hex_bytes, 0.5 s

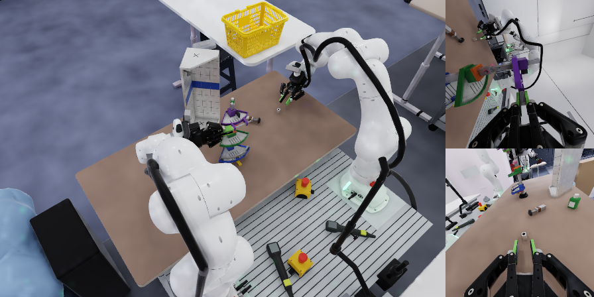R 315 1127 1220, -57 39 -72, -74 14 66, 33. L 21 899 813, 95 0 33, 2 -100 -6, 14. Camera 1171, 0 78 63, 100 0 0

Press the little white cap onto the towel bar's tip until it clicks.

79480D88081B86E6869D9800800800800800800FF0
